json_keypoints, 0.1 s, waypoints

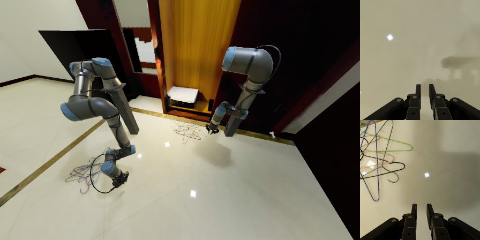R -232 -293 293, 10 4 -99, -51 -85 -8, 20. L -621 494 66, -2 -1 -100, -74 67 1, 17. Camera -891 -8 1075, 73 2 -68, 3 -100 0
{"right": {"points": [-244.9, -296.8, 411.8, -222.1, -275.5, 294.3, -242.6, -309.6, 290.9]}, "left": {"points": [-617.9, 495.2, 186.4, -634.4, 506.2, 66.6, -607.0, 481.3, 66.2]}}

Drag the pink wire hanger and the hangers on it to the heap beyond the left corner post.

{"right": {"points": [-245.5, -296.2, 411.9, -222.4, -275.4, 294.3, -243.1, -309.6, 291.0]}, "left": {"points": [-583.4, 360.6, 181.2, -600.3, 371.4, 61.4, -572.4, 346.4, 61.1]}}
